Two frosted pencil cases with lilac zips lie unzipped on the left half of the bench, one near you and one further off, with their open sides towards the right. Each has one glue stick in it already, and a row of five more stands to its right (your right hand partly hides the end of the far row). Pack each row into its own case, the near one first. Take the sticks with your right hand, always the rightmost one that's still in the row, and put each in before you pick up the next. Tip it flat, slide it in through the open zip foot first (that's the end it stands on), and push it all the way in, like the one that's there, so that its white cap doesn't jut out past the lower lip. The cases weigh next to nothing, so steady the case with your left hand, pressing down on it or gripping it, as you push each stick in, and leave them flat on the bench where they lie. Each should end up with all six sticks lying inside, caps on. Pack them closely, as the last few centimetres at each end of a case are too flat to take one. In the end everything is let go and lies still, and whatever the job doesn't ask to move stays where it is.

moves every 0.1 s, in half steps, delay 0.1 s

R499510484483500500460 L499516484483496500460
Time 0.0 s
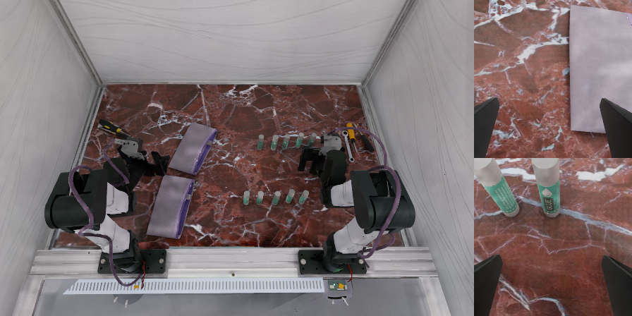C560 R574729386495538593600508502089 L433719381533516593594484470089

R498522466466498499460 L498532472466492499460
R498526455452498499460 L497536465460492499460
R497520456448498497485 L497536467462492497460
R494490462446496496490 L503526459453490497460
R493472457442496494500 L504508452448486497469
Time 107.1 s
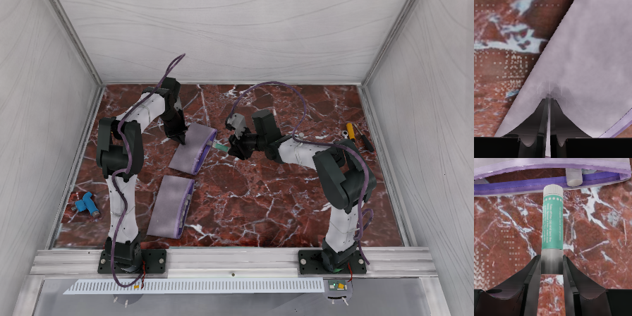C560 R495721389420552531541509591018 L454729402515597520597481516000

R482494501513492505490 L499512499
R482494501513494505490 L499512499
R483494502511494506490 L499512499
R487494504508496506490 L499512499
R493492507507498504490 L499512499
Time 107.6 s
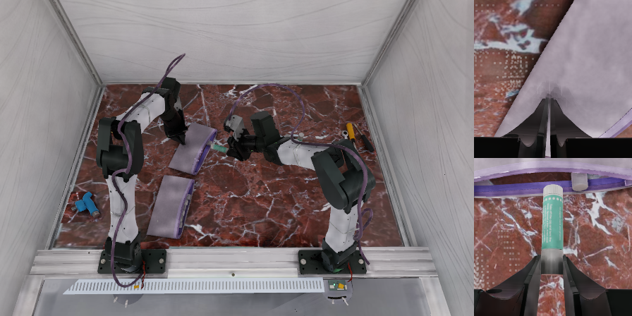C560 R493721388419550531539506592018 L454729402515597520597481516000

R498492507 L499512499
R501494504 L499512499
L499512499
L499512499
L499512499
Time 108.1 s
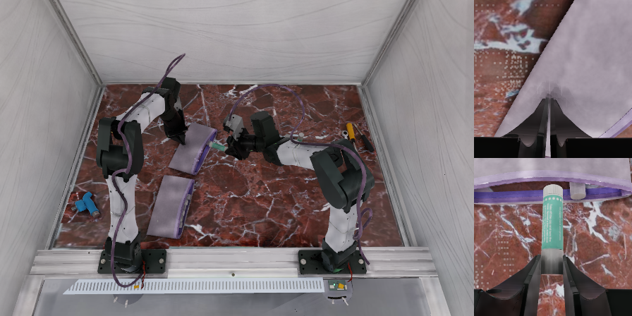C560 R492720389418548531537504593018 L454729402515597520597481516000

L499512499
R518494525503504497490 L499512499
R533488549507506496490 L499512499
R535486558509506497490 L499512499
R525494550506502497490 L499512499
R505500531504496499490 L499512499
R487514507500490500490 L499512499
R479520495499490501490 L500512500
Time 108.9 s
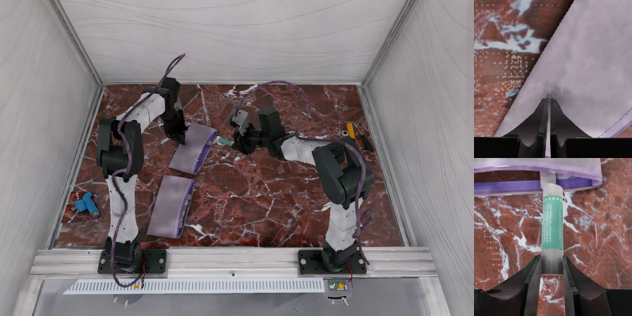C560 R498722395419548534540501592018 L454729402515597520597481516000

R479512498499492501490 L499512499
R478506494500494503490 L499512499
R476504492501494501490 L499512499
R478504491501494501490 L499512499
R482510490499494501490 L499512499
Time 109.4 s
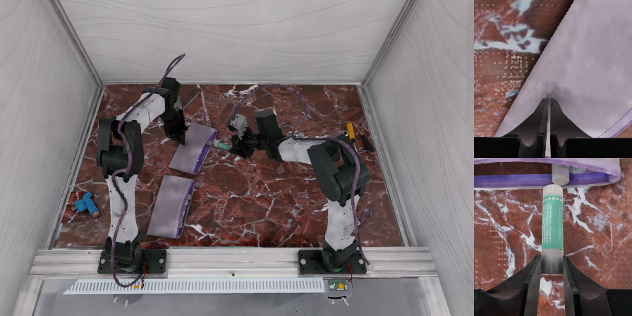C560 R496725393418549530536503593018 L454729402515597520597481516000

R487510493 L499512499
R489512491 L499512499
R489512488497496500490 L499512499
R489514486 L499512499
R489516486 L499512499
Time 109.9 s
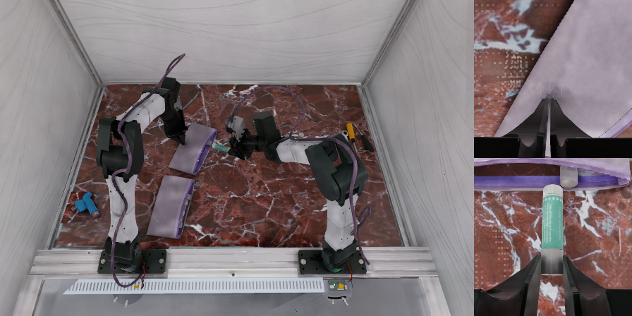C560 R494726392418549529535503594018 L454729402515597520597481516000

R492514488 L499512499
R493510493 L499512499
R493506496 L497512500
R494506497 L499512499
R496506496 L499512499
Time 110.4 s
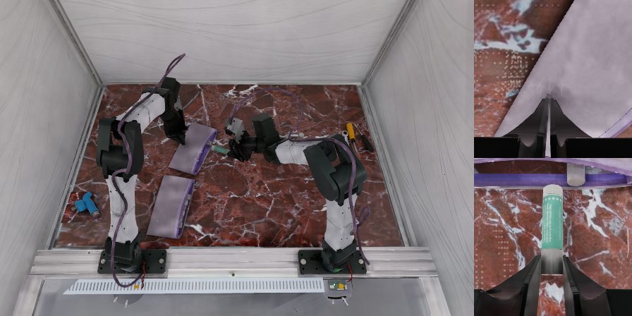C560 R494728391417549528534504594018 L454729402515597520597481516000

R496504496 L499512499
L499512499
L499512499
L499512499
L499512499
L499512499
L499512499
L499512499
R491490520500506500490 L499512499
R481478538501514501490 L499512499
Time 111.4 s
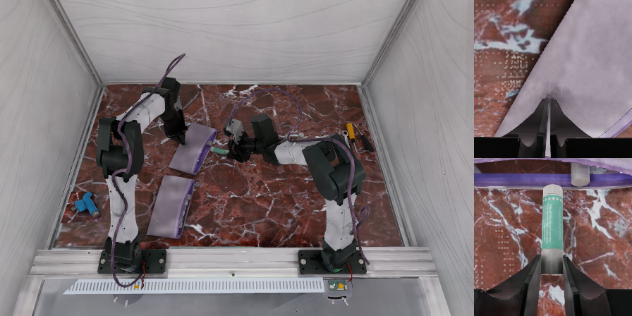C560 R493728390417549527533504594018 L454729402515597520597481516000

R466488543504512504490 L499512499
R455492545507510504490 L499512499
R451494547508508506490 L499512499
R450492550508506506490 L499512499
R449480557510506507490 L499512499
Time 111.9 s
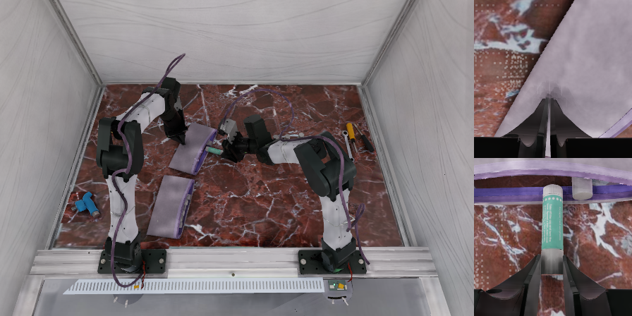C560 R487732393417549527535507593018 L454729402515597520597481516000

R450478558510508507490 L499512499
R458478551510506507490 L499512499
R462478544508506506490 L499512499
R471478536510504505490 L499512499
R476478530508504503490 L499512499
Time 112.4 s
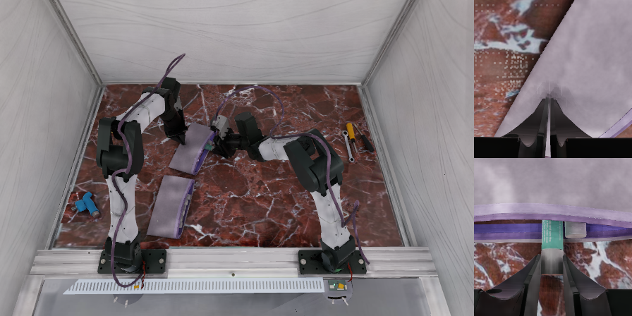C560 R479732398416546528535507594018 L454729402515597520597481516000

R491460525513500505517 L499512499
R504444521517498506517 L499512499
R515446519517498506515 L499512499
R525446515515500505500 L499512499
R537450507514500503500 L499512499
